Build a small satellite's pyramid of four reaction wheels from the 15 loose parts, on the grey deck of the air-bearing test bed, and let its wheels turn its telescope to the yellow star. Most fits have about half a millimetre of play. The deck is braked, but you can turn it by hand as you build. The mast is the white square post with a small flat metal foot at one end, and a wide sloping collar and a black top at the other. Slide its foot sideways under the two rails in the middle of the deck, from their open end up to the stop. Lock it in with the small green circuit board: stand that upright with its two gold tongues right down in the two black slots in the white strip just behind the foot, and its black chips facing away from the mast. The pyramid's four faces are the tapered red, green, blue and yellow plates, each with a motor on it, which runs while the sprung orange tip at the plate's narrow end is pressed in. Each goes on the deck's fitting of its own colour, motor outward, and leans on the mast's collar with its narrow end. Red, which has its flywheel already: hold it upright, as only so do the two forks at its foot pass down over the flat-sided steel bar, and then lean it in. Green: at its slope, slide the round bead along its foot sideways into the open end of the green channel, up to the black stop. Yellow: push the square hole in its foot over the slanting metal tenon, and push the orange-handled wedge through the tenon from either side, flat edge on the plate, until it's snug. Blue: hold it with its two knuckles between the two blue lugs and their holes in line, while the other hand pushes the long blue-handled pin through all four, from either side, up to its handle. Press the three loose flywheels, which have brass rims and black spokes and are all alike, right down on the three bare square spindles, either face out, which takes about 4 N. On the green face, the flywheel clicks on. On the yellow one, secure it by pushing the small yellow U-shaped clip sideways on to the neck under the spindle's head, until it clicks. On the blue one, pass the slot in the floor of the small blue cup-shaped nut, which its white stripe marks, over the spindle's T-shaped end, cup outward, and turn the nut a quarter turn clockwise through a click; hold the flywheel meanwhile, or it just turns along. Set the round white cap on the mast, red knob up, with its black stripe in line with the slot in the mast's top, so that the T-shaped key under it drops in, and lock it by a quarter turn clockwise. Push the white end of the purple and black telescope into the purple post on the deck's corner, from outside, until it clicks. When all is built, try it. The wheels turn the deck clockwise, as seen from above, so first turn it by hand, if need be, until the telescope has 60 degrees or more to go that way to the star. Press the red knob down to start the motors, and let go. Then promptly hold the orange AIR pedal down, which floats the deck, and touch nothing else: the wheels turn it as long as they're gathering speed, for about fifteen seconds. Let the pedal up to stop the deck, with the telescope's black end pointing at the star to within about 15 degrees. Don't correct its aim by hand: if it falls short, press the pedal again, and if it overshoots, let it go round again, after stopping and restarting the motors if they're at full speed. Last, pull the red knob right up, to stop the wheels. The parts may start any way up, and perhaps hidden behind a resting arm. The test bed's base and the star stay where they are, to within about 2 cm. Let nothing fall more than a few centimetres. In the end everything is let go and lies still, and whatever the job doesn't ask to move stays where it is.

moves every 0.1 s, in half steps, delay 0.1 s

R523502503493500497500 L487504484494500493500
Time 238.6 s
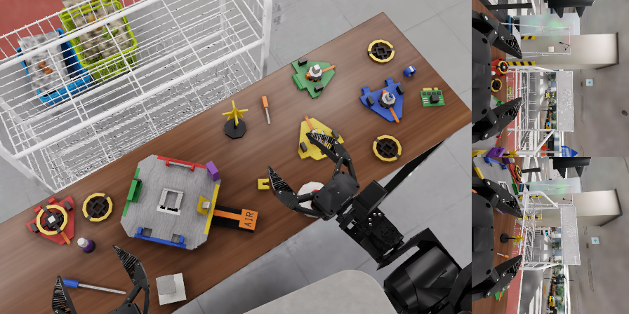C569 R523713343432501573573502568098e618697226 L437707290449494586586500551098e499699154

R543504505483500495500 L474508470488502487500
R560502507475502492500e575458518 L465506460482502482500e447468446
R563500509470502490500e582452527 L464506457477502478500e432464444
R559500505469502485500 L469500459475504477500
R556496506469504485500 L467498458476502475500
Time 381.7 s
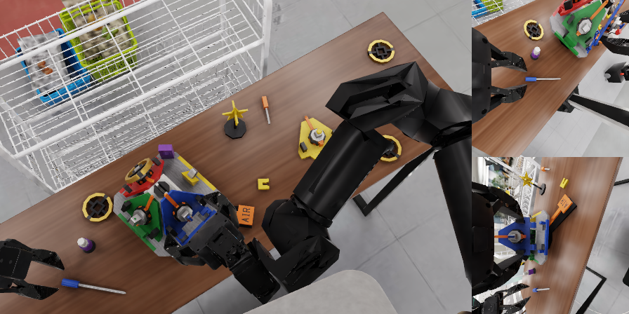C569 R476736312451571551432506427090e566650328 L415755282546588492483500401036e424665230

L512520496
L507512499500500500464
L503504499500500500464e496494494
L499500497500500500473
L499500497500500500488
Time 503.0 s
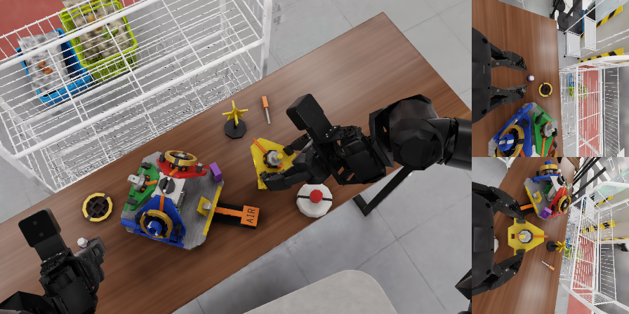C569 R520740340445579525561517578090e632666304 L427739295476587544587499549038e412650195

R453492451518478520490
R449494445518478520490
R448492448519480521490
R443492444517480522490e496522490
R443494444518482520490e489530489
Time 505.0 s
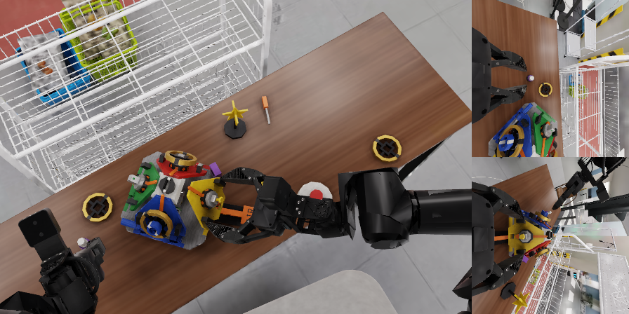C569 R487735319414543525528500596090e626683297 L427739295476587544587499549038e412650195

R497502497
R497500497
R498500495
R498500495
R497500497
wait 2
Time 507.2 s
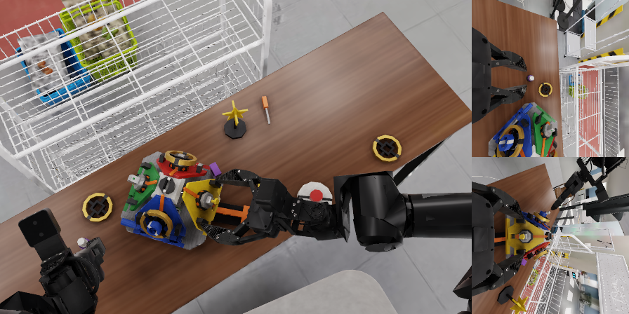C569 R485736319413541526529501596090e624685296 L427739295476587544587499549038e412650195

R495502502
hold
hold
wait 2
R496504498
R491506501
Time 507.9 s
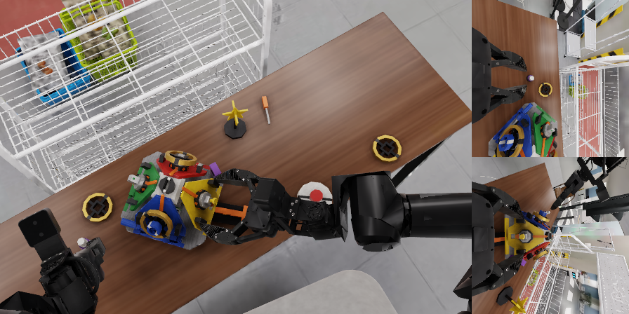C569 R484736319413541526529501596090e623686296 L427739295476587544587499549038e412650195

R490508503
R490508503
R488508502
R488508502
R493504501
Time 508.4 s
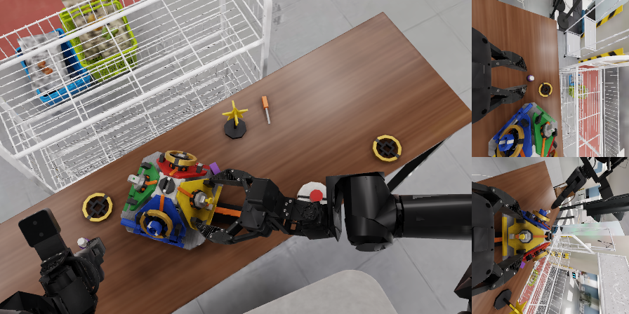C569 R481738320413541526529501596090e621688296 L427739295476587544587499549038e412650195

hold
hold
hold
R500500500498498499514
R500500500498498499509
R500500500500500500507
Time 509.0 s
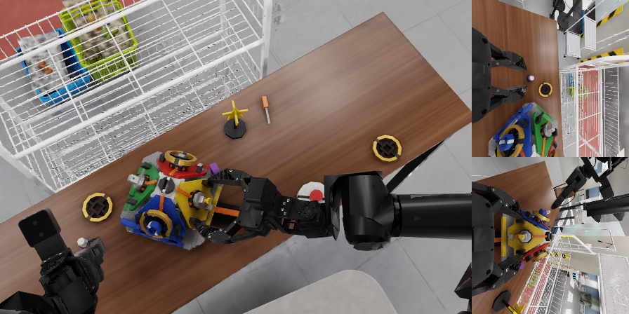C569 R481738320412541525528501596091e620688296 L427739295476587544587499549038e412650195

hold
hold
hold
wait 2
R512496496
R522490494
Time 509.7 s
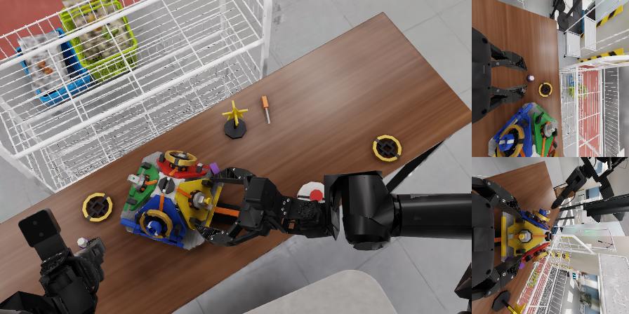C569 R481738319412541525528501596097e621687296 L427739295476587544587499549038e412650195

R541478491
R552466489
R568458504492504493460
R579452519486510488460
R558462548485514485460
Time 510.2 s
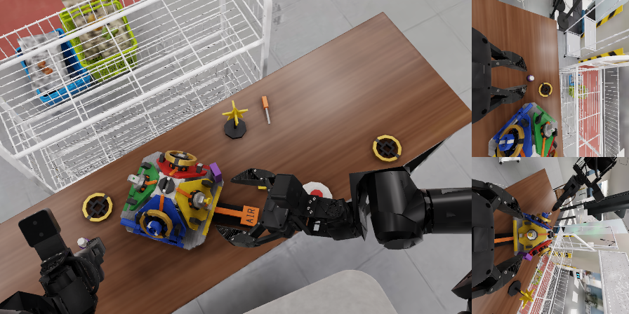C569 R494732318415546525531506595087e630677297 L427739295476587544587499549038e412650195

R535488562483516484460
R516490561489512489468
R519494564486516486478
R523498570482520482488
R510488554491514490500
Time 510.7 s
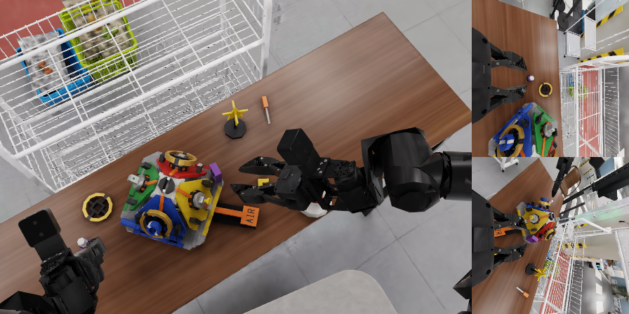C569 R503730331426562526545516588035e632669303 L427739295476587544587499549038e412650195

R510490554491516490500
R518498557482520482500
R519490575482526482500
R516488578483528482500
R518494572484528481500
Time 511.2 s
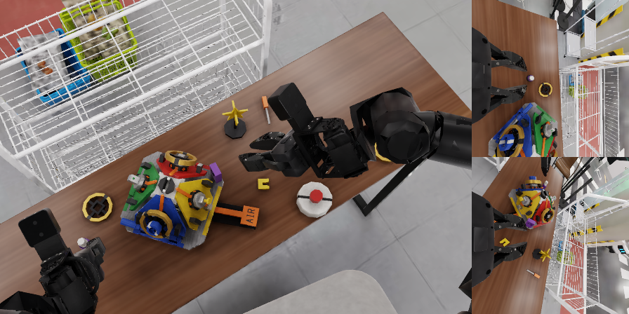C569 R508730345442577528563521575032e625670309 L427739295476587544587499549038e412650195

R517494570486528481500
R519496570486528481500e450494533
R519498569486530481500e448490533
R520500573489530480500
R521504571488530482500
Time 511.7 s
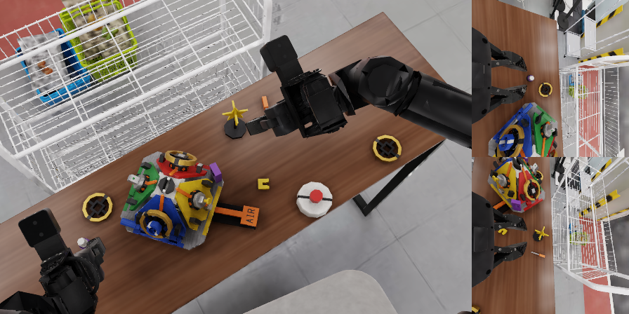C569 R515731361465590528584516552032e612670316 L427739295476587544587499549038e412650195

R521510571490530483500
R522516572491530481500
R513512547495520487500
R509524536497516490500
R508538529496516490500e468492510
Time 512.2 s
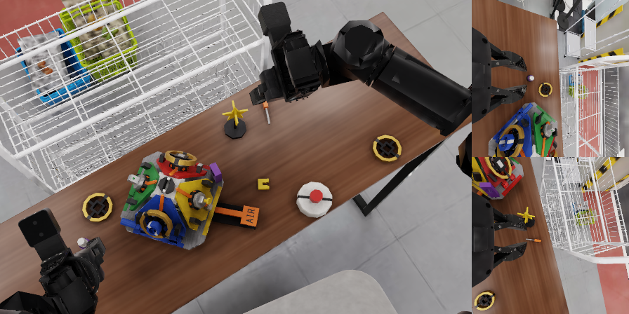C569 R520734376485595527595506530032e599669322 L427739295476587544587499549038e412650195

R507542525496516490500e468490510
R507530525499512493500
R503518514500506496500
R500516511
R496516509500502500500
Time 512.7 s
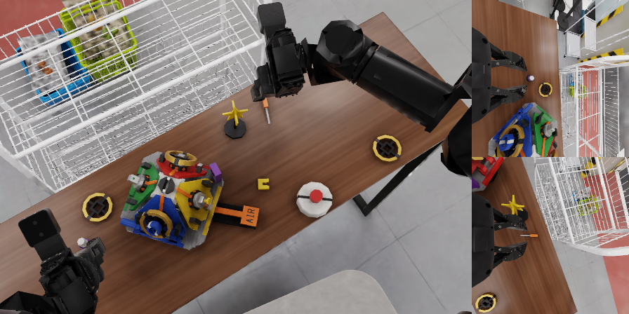C569 R522743381494597525598501521032e593669323 L427739295476587544587499549038e412650195

R500518506
R500514506
R500514504501502498500
R498514504
R498514504e491492505
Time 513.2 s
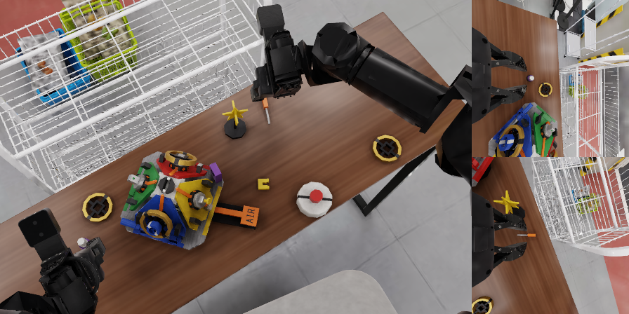C569 R522746383495597525598500519032e591669323 L427739295476587544587499549038e412650195

R500512504e493490506
R504502506
R502498505
R503498503
R501498503
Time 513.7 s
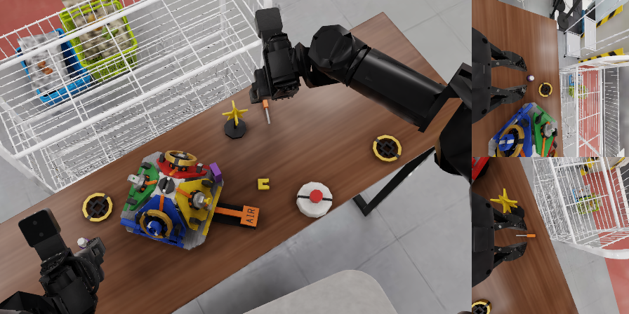C569 R521748383495597525598500519032e590669324 L427739295476587544587499549038e412650195

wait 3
R499520508
R496540516500502500500
R494544510
R493536508
R496528505
R497524503
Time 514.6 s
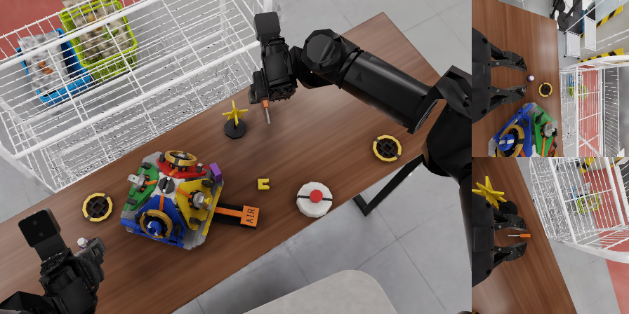C569 R521756386495597526598500518032e585669323 L427739295476587544587499549038e412650195

R497514501498500499468
R498504499498500499468
R496498498499500502477
R497500497499500502491
R497502497500500500491
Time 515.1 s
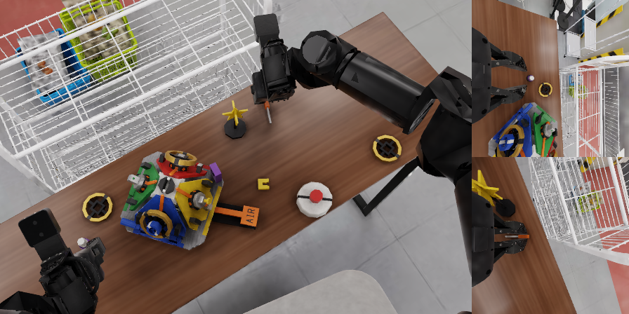C569 R520759387495597525598500518009e583670323 L427739295476587544587499549038e412650195

R500500500500500500491
R498484499
R498466499
R499454502
R500452504
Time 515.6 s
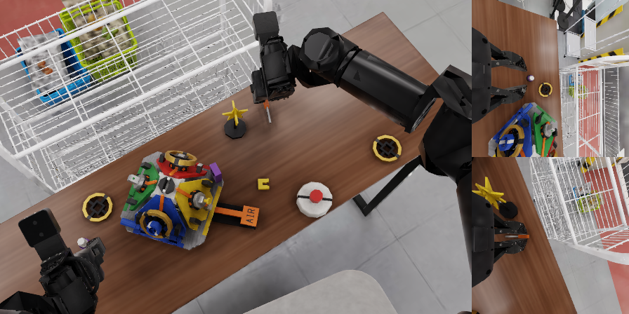C569 R520755386496597525598500518009e584669324 L427739295476587544587499549038e412650195

R498470504
R498488504
hold
hold
R501474498500496500491
R500450496500492500491
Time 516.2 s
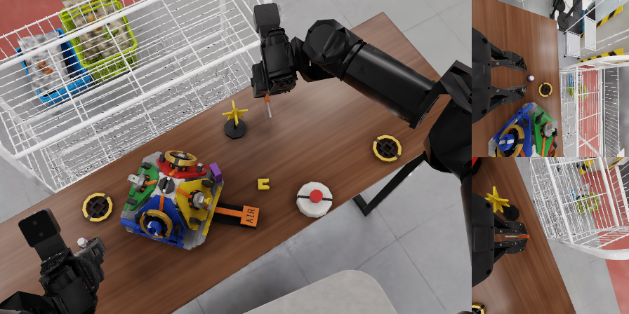C569 R520750386495597525598500519009e586667325 L427739295476587544587499549038e412650195

R494426493501480503491
R490418487500468504491
R489420485502464505491
R488426482504464506491
R485442468504462506491
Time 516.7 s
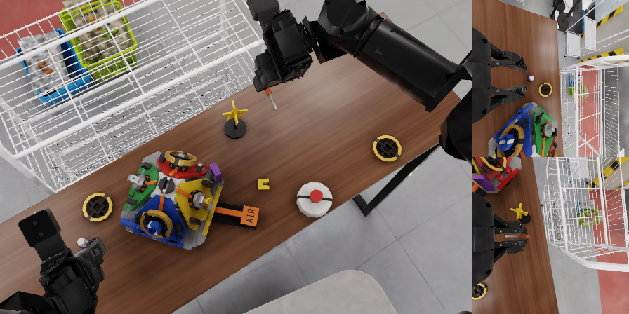C569 R519732382487597523591502541009e590660327 L427739295476587544587499549038e412650195

R480454459504462506491
R480468453505462504491
R479474450507464505491
R479480450507464505491
R480486449507462505491e522486500
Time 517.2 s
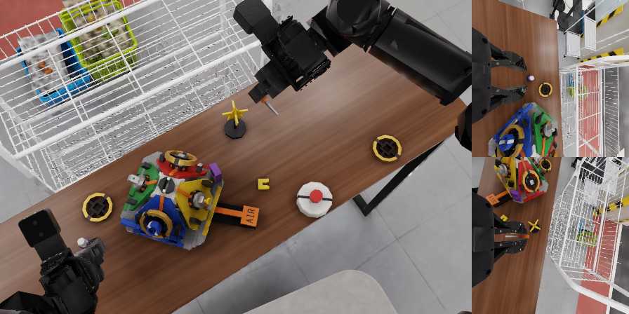C569 R514723371476595520572503570009e595657327 L427739295476587544587499549038e412650195

R482490449507462505491e524484499
R485490453508462506491
R483492452508462506491
R484494450510464506491
R482494449510464506491e530484495
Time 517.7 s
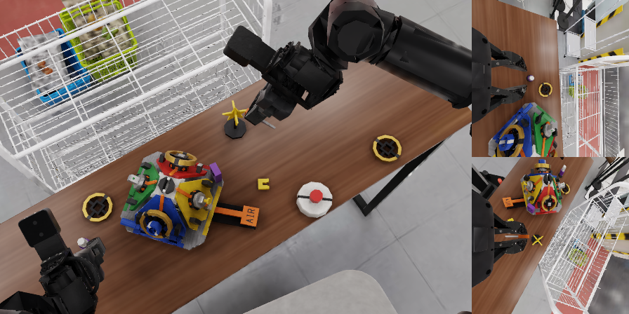C569 R509720359465592517544500590009e601655326 L427739295476587544587499549038e412650195

R483496447510462506491e531478498
R485496453512462507491
R484498450512464507491
R485500448512464507491
R485502448514464508491
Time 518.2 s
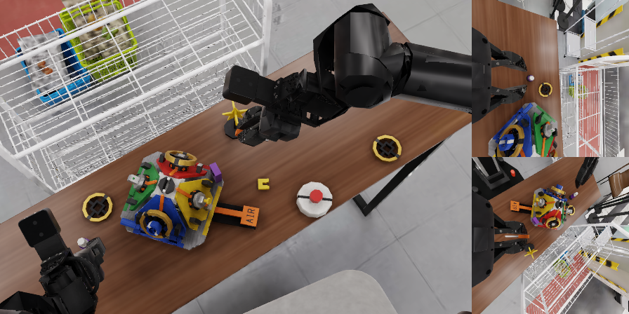C569 R505719347453588513513492599009e608653325 L427739295476587544587499549038e412650195

R487502447515466506491
R486504445515466506491e525488493
R483504446516466509491
R486504449516466509491
R487504447516466509491
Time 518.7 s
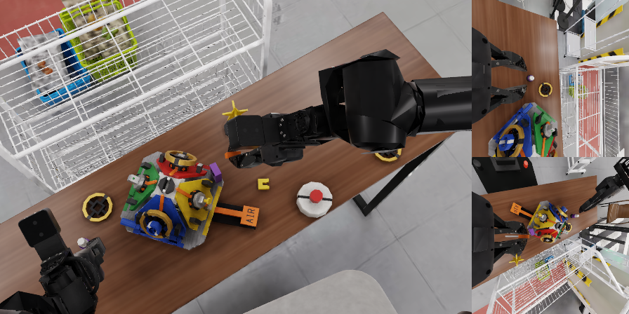C569 R500719336443582510484477596009e614651323 L427739295476587544587499549038e412650195

R487504447517466507491
R487506443517466507491
R486506445518468509491
R486508445518470509491
R488510441519470508491
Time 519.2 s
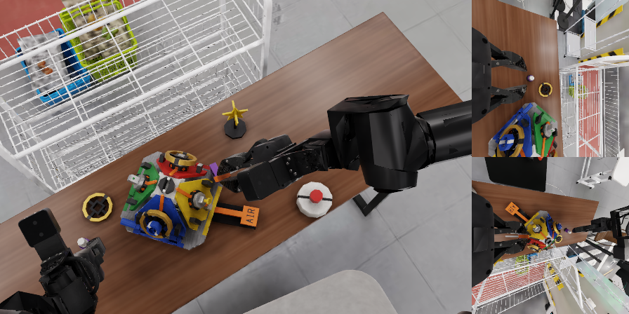C569 R495718324434575506460458581009e619651320 L427739295476587544587499549038e412650195

R486510440520470510491
R486512440520470510491
R488516439520470508491
R485516436520470508491
R483520430520472510491
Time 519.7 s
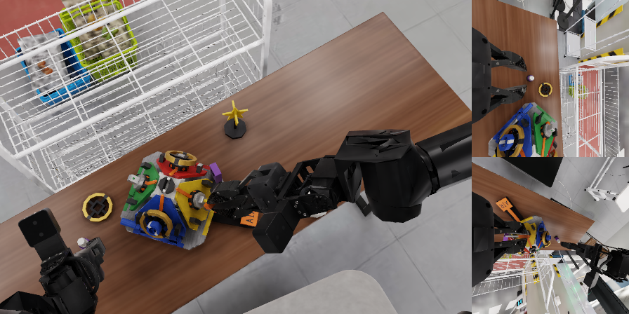C569 R490720311426567503446438558009e620653319 L427739295476587544587499549038e412650195

R481522430521472511491
R482536432521472511491
R483548437521474511491
R493564465519480508491
R497562486513484505491
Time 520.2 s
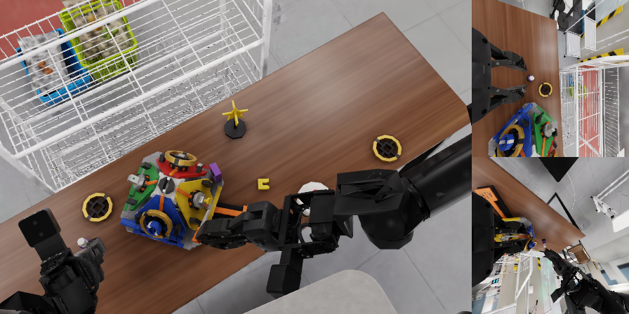C569 R485727296418558498444422529009e616659320 L427739295476587544587499549038e412650195

R499554502512488503491
R497542501509490504491
R498532504506494502491
R501526509
R501518509
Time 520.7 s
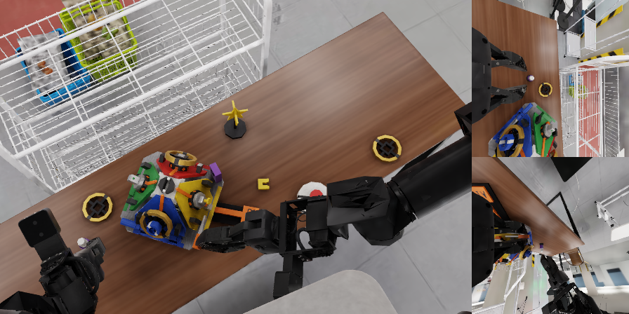C569 R485737297417555496445418518009e613662320 L427739295476587544587499549038e412650195

R501516509
R500514506
R498514506
R500514506
R500510504
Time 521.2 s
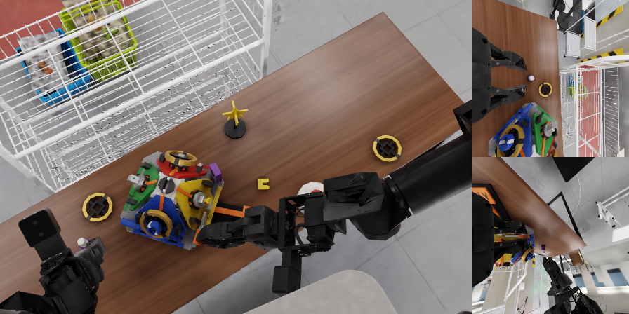C569 R485740299417555496445418517009e612662320 L427739295476587544587499549038e412650195

R500506500
R500504496
R500502496
R500502496
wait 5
R500502500
R500504500500498500491
R500506500
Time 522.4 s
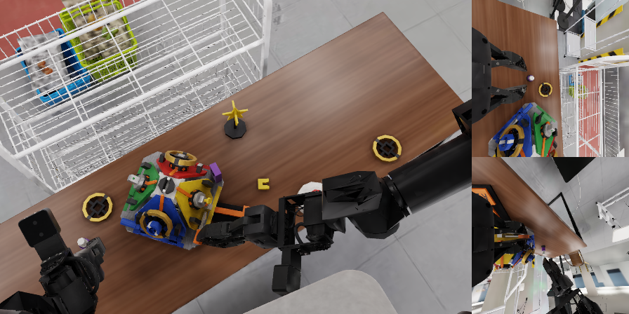C569 R485741299417555495445419517009e612663320 L427739295476587544587499549038e412650195

R498504504501498503491
R497502501
hold
hold
hold
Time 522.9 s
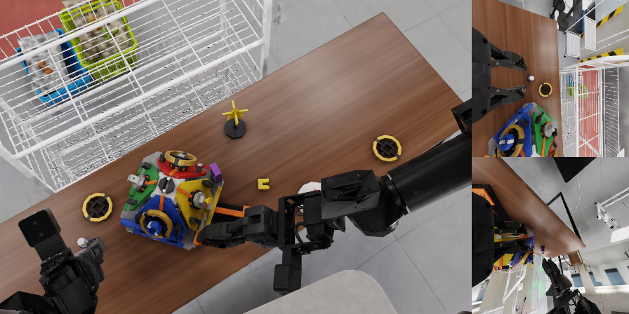C569 R484742299416555494445418516009e612663320 L427739295476587544587499549038e412650195

hold
R499500502
R501500503503502499491
R501500503
R500498500500504500491
hold
R499498502502502501491
R500498506
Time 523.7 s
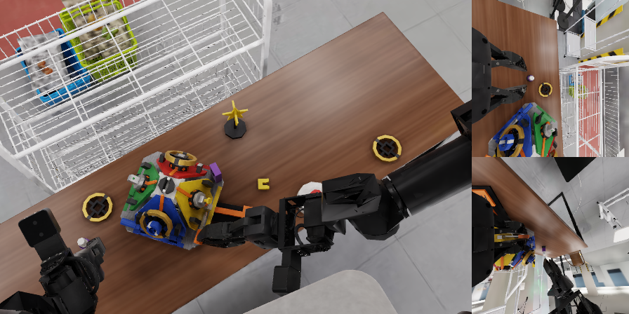C569 R485742300416555497445418517009e612663320 L427739295476587544587499549038e412650195

R501498507
R503500510
R503500514
R502498512
R501498509
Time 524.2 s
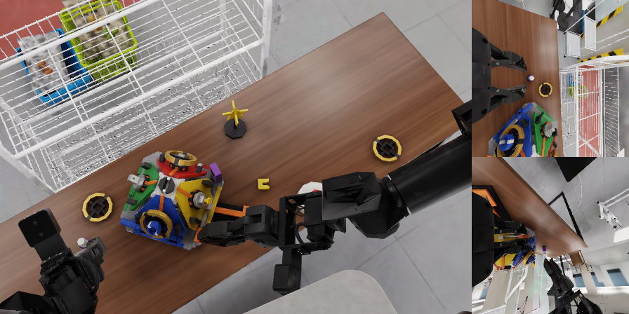C569 R485742301416555496446418516009e612663320 L427739295476587544587499549038e412650195

R501498509
R501498509
R501498507
R501498507
R500498506
R500498506
R500498506
R500500504
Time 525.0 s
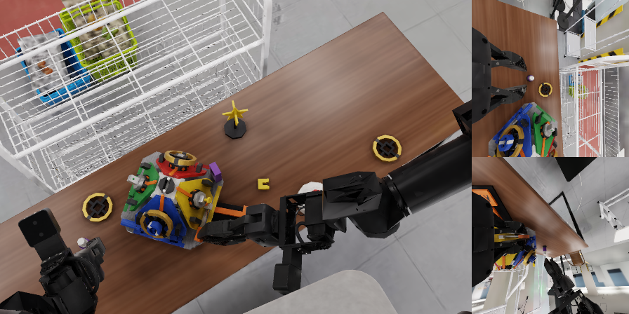C569 R485742301416555497446418516009e612663320 L427739295476587544587499549038e412650195

hold
R499500493
R499500493
R500500494
R500500496
R500500496
hold
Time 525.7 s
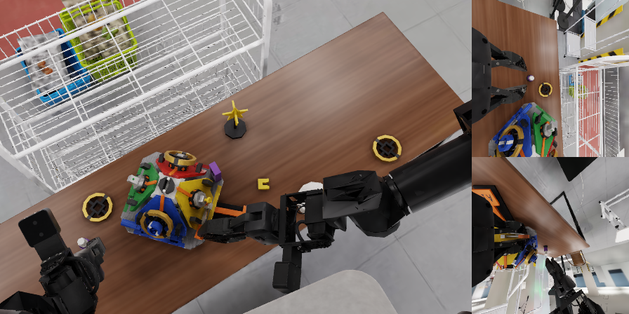C569 R485742302416555498446418516009e612663320 L427739295476587544587499549038e412650195

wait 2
R500500500498496499491
R502502501
R502502512500496500491
R503502508
R503502514499498502491
R505502519
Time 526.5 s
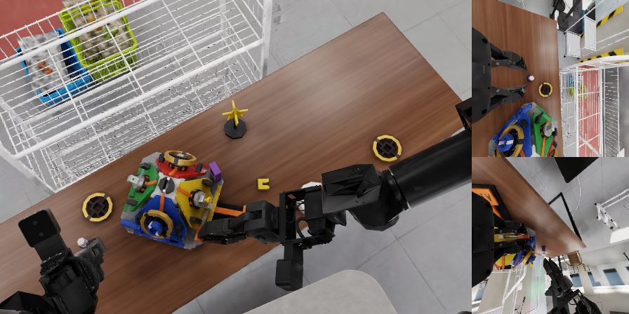C569 R485742301416554493445418515009e612662320 L427739295476587544587499549038e412650195

R505502526
R506502528
R505502530
R504502523
R504502523
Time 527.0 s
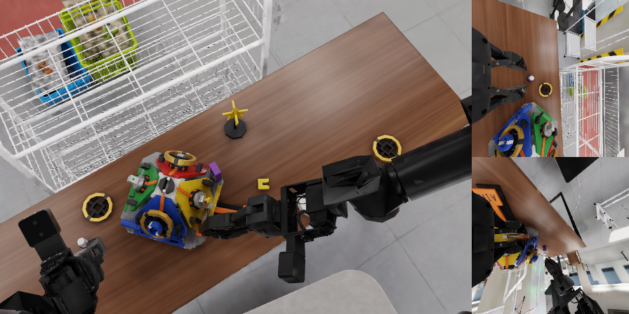C569 R486742304416554492446417515009e613661320 L427739295476587544587499549038e412650195

R504502523
R505502526
R504502528
R505502530
R505502530
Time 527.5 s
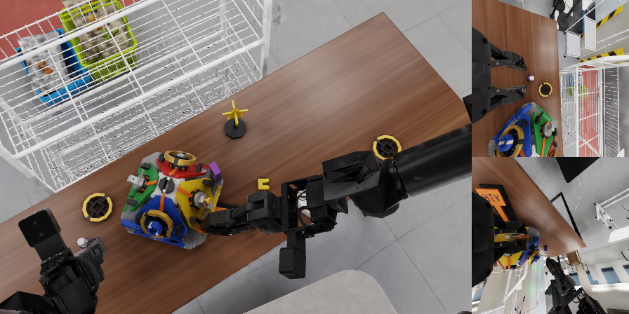C569 R486742306416554491446417515009e613660320 L427739295476587544587499549038e412650195

R505502526
R504502523
R502502520
R502502520
R502502520
R502502520
R502502520
R502502520
R502502520
R502502520
R502502520
R502502520
R502502520
R502502520
R504502523500502500491
R503502525
R502502527502502501491
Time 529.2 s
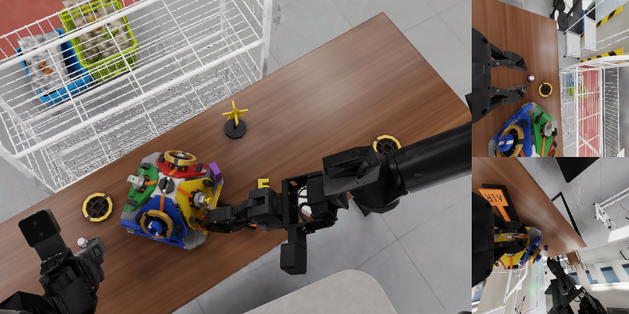C569 R486742307416553490446417516009e613660320 L427739295476587544587499549038e412650195

R503502525
R501504524
R502502522
R502502522
R502502520
R502502520
R502502520
R502502520
R502502520
R502502520
R502502520
R502502520
R502502520
R502502522500502500491
R500500522
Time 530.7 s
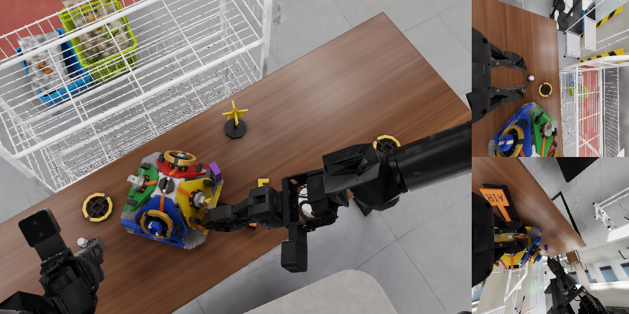C569 R486742307415552490447417516009e613660321 L427739295476587544587499549038e412650195

R502500522502500501491
R506500522
R506502522500500500491
R507504520
R502504520500500500491
